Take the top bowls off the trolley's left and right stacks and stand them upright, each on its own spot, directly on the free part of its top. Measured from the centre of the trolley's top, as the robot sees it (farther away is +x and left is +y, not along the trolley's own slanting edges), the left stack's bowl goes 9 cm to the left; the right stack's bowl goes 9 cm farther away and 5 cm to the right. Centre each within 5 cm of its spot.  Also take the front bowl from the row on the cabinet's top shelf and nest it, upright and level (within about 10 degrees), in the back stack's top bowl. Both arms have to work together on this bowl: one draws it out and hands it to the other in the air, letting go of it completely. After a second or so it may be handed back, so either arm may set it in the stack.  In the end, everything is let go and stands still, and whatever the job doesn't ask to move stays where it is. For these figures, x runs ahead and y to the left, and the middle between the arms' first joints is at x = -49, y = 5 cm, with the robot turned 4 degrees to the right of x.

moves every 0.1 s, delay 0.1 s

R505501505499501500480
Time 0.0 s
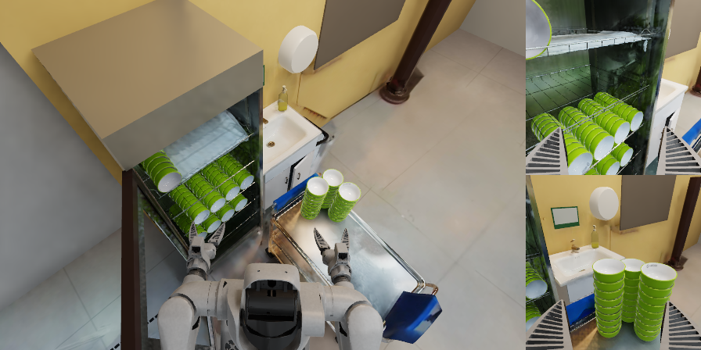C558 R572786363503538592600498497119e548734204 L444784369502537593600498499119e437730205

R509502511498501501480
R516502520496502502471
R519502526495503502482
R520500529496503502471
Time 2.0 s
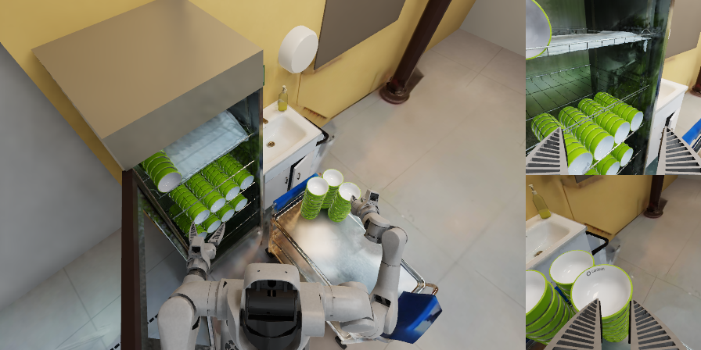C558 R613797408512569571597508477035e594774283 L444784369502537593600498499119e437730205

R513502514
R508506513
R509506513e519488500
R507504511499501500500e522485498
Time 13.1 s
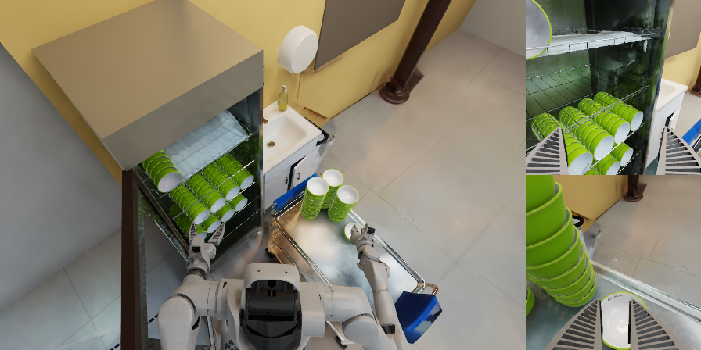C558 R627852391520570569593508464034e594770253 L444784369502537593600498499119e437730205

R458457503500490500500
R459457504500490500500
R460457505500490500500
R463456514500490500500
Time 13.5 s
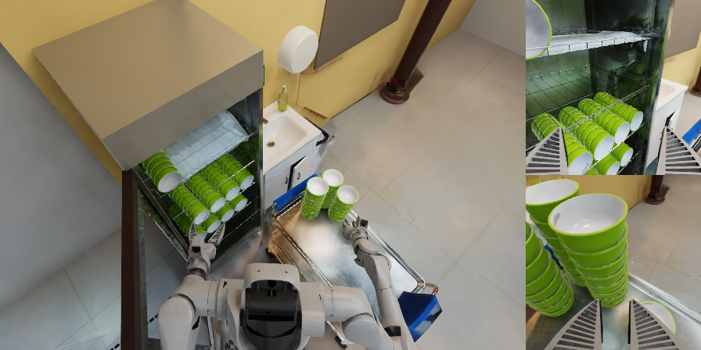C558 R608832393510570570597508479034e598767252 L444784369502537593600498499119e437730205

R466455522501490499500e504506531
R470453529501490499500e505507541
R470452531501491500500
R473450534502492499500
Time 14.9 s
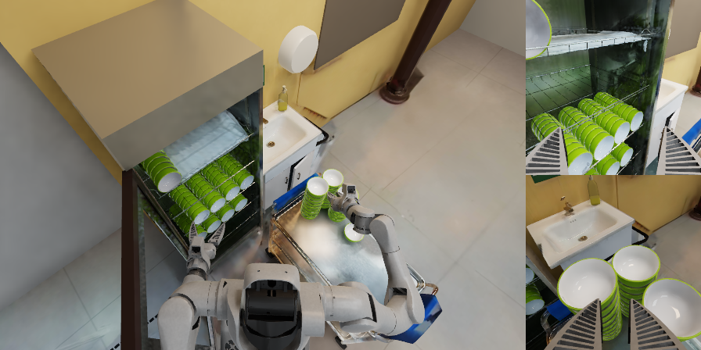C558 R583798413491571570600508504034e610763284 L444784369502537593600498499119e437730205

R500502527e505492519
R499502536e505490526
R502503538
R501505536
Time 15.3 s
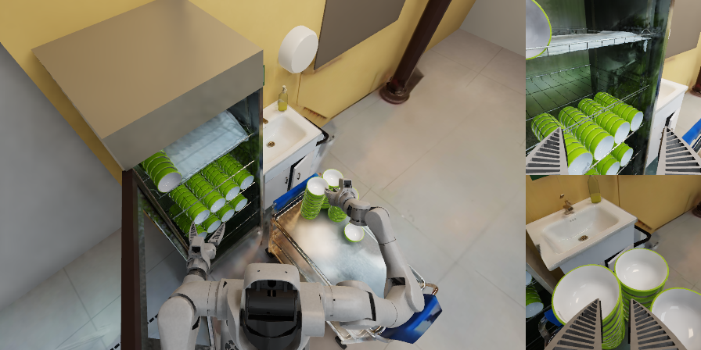C558 R582802422491571569600508505034e611761290 L444784369502537593600498499119e437730205

R498516525
R497524518
R497524510
R498518507
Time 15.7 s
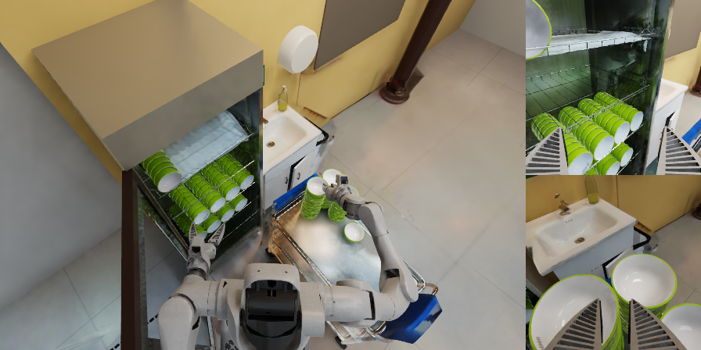C558 R582809431492571570600507504034e608762296 L444784369502537593600498499119e437730205

R499508504501501500466
R499502502501501500466
R500501501500500500484
R500501500500500499492
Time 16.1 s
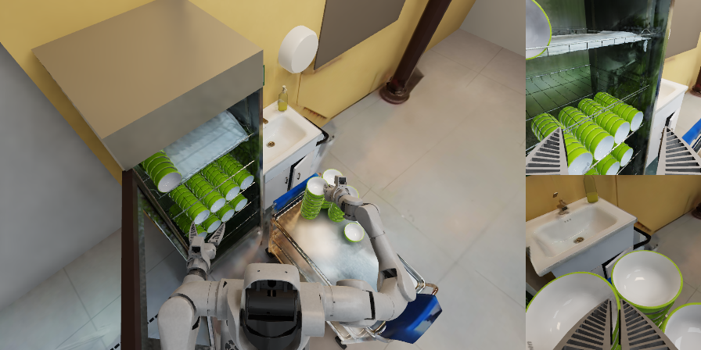C558 R581812433492570571600508504009e607763295 L444784369502537593600498499119e437730205

R500501500500500499492
R500501500500500500492
R500492500
R500483500
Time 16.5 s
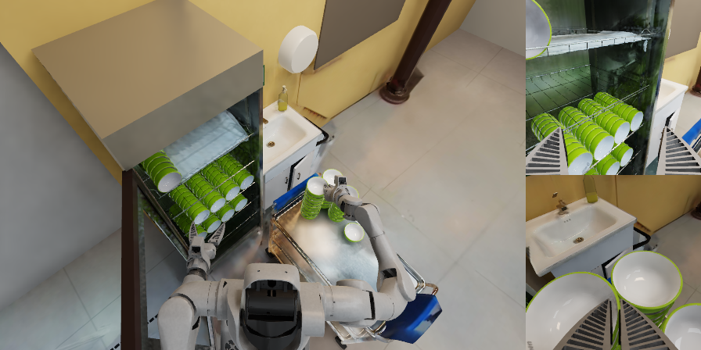C558 R581812432492570571600507503009e607763296 L444784369502537593600498499119e437730205

R500470501
R500463501
R500474502
R500489502
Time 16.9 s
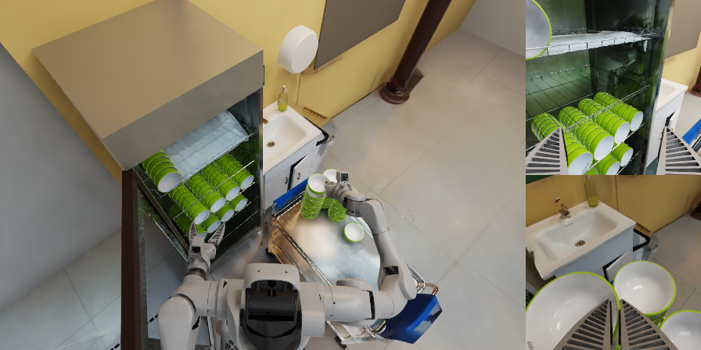C558 R581803432492571570600508503009e608762298 L444784369502537593600498499119e437730205

R500497501
R500497501
R500497501
R500498500
hold
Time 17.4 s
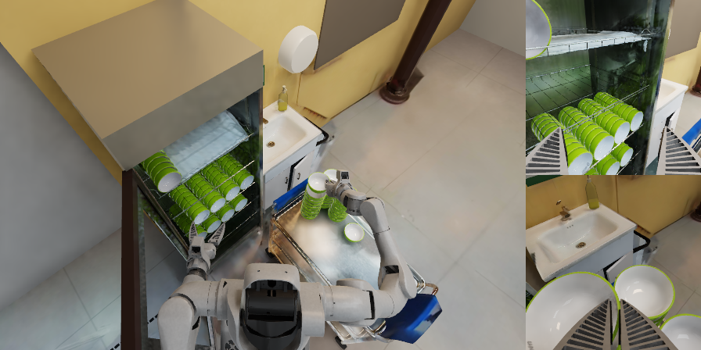C558 R581801432492570571600508504009e608761299 L444784369502537593600498499119e437730205

hold
hold
hold
R502500495
R505500490500501500492
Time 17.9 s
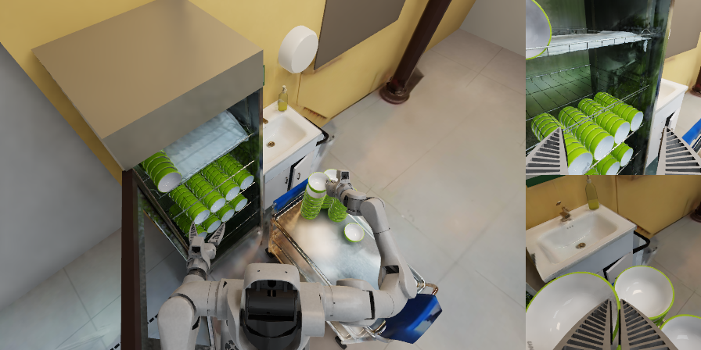C558 R581801432492570571600508503009e608761298 L444784369502537593600498499119e437730205

R509502479500504499492
R512502471500506500492
R512505465499505501492e509501465
R512507463499505500492e508500463
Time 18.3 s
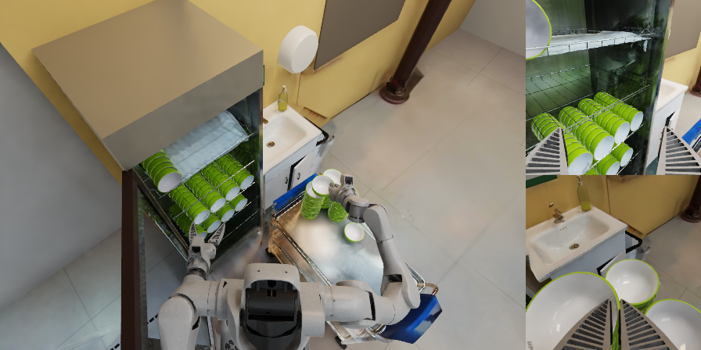C558 R586799424496569572600507498009e609762291 L444784369502537593600498499119e437730205

R514508463499506499492
R512508463499506500492
R509516467499505501492
R507523471499504501492
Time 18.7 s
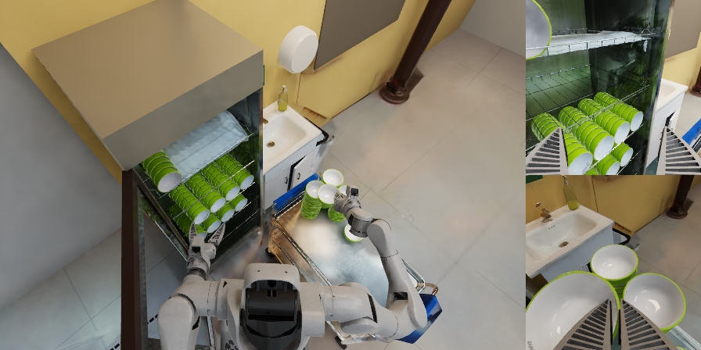C558 R592800411503569572599507490009e610763277 L444784369502537593600498499119e437730205

R507531477499503501492
R506535481
R505536482499502501492
R506537482
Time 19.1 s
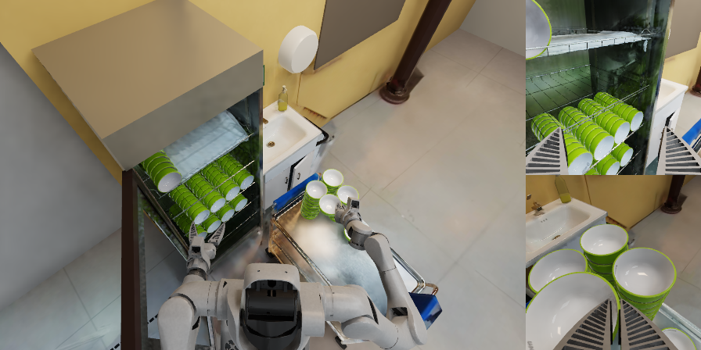C558 R594811403505570572599507486009e607764264 L444784369502537593600498499119e437730205

R505538481499502501492
R506538481499503500492
R505537481
R505536482500502501492
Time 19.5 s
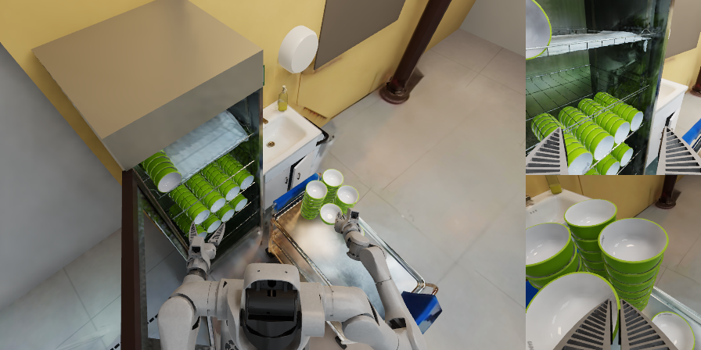C558 R597824397508570571598507483009e604764255 L444784369502537593600498499119e437730205

R506537482
R505537482499502501492
R506536482499503500492
R506535483
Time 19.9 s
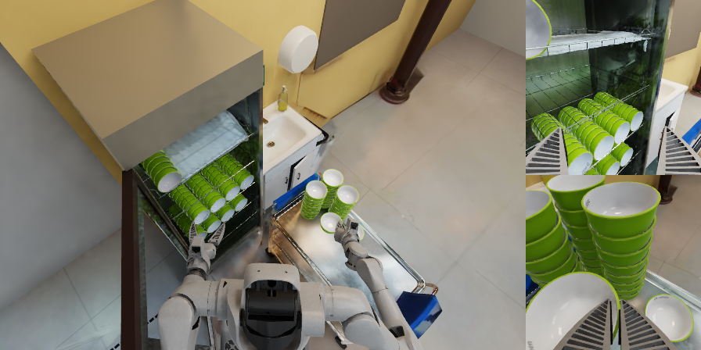C558 R599836391509570571598507481009e602764248 L444784369502537593600498499119e437730205

R506535483500502500492
R506535483
R505536483500502501492
R506535483e484506492
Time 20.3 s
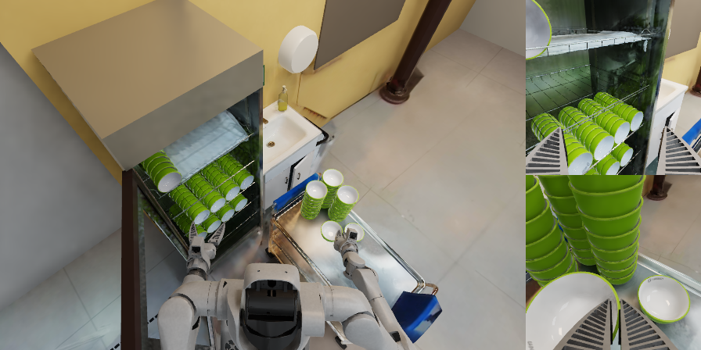C558 R602851384511570570597507478009e597764244 L444784369502537593600498499119e437730205

R506535483500502500492
R505536483499503500492
R505535484
R505532487501502501492
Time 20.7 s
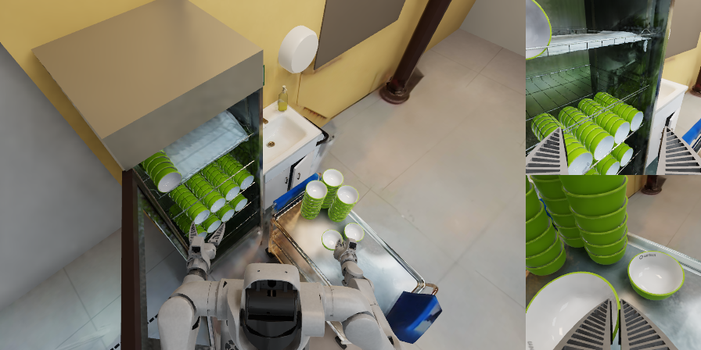C558 R605865377513571569596507474009e592767241 L444784369502537593600498499119e437730205

R503531489
R502530492
R500524497
R499520501
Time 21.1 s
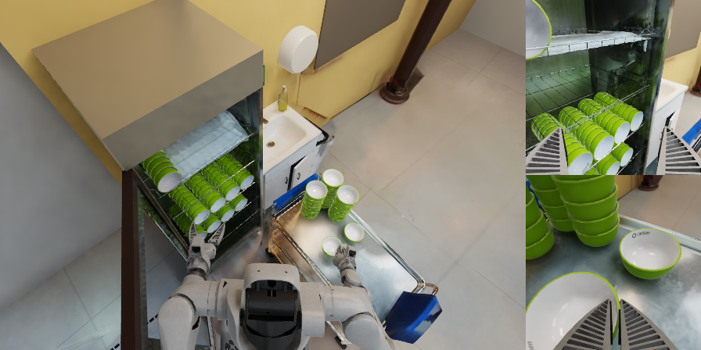C558 R607877372514571569596508473009e588769242 L444784369502537593600498499119e437730205

R497514503
R497510502
R496505502
R496503501
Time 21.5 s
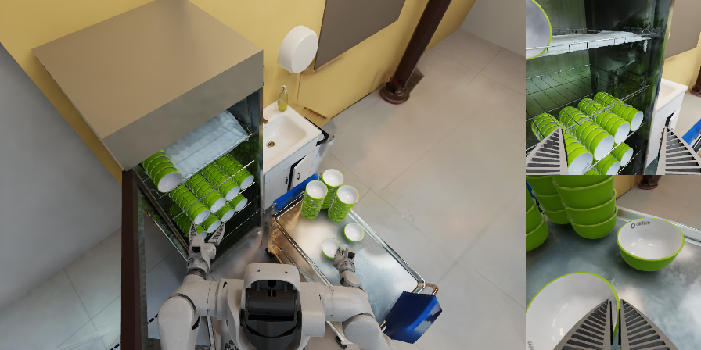C558 R607883372515570569596508472009e586771245 L444784369502537593600498499119e437730205

R496501502500500500528
R496501501500500500528
R496501501500499500522
R497501500
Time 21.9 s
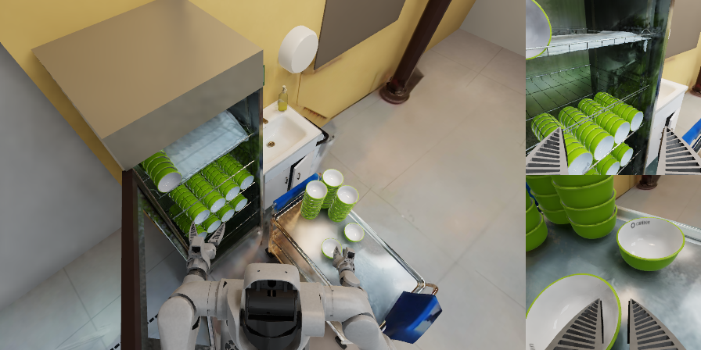C558 R607883373515570570596508472032e585771245 L444784369502537593600498499119e437730205

hold
hold
hold
R499488497
R500475493
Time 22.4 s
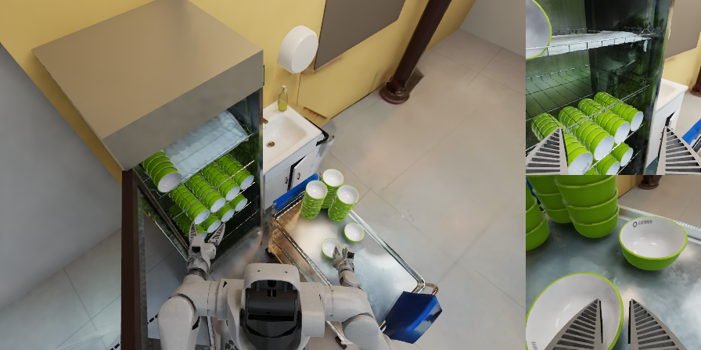C558 R606882373514570570596508473034e586770244 L444784369502537593600498499119e437730205

R503460486
R502451482
R500450480
R499454479e508475470
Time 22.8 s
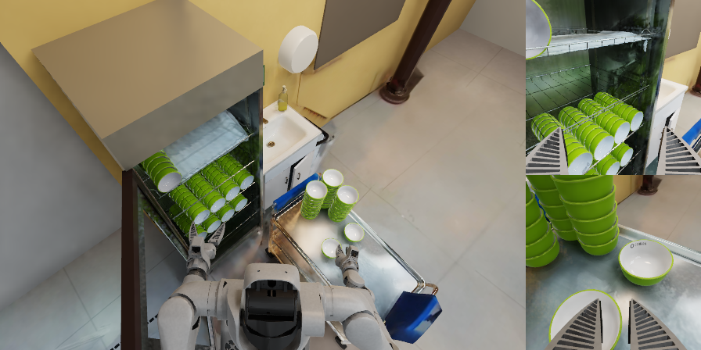C558 R607868371514569571596508473034e590765237 L444784369502537593600498499119e437730205

R499475485e501486482
R498495490
R500502496
hold
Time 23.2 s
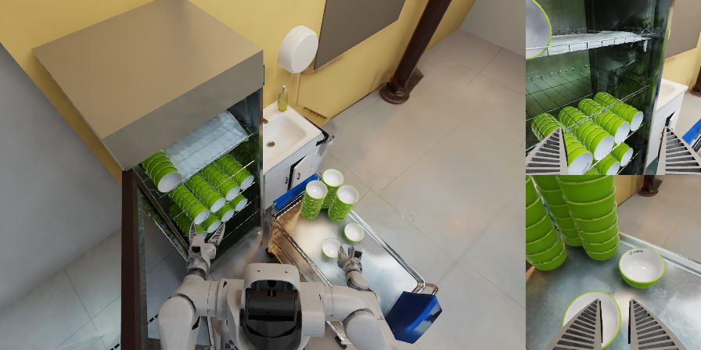C558 R606856366514570570596508473034e592758229 L444784369502537593600498499119e437730205

hold
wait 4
L500499501e500501500
L502498502501501502500e500503501
L504496505502503504500e500505502
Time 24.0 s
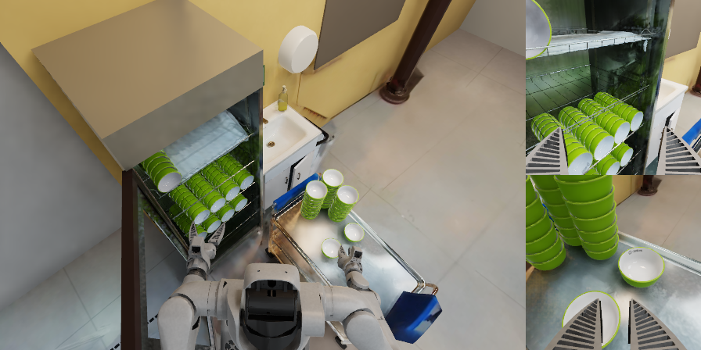C558 R606856365514570570596508473034e592758229 L443784369502537593600499499119e437730205

L506493509502504505500e501509504
L507490511503505507500e501512505
L509488513504506508500e501514506
L510487515504506510500e502516508
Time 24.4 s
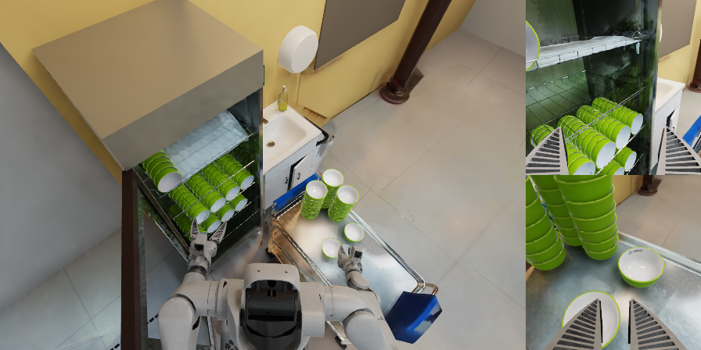C558 R606856365514570570596508473034e592758229 L446781372504534594599507493119e437733207

L511486516504507511500e502519509
L511486517504507513500e502520511
L510486518504507514500e503521512
L510486518504507515500e503522514
